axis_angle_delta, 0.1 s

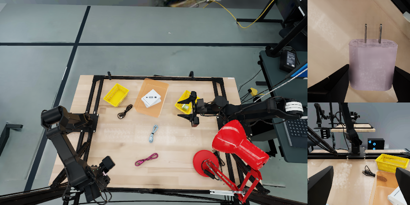R 36 -116 225, 2 100 -1, 100 -2 1, 65. L -286 300 76, 0 0 -100, -67 74 0, 42. Camera -262 14 928, 42 1 -91, 2 -100 0

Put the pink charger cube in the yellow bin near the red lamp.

right position: 0.1 0.0 -0.2; rotation: -0.54 0.35 -0.76 0.2; gripper: 6.6
left position: -0.1 -0.6 -0.1; rotation: -0.14 0.84 0.53 1.0; gripper: 3.0
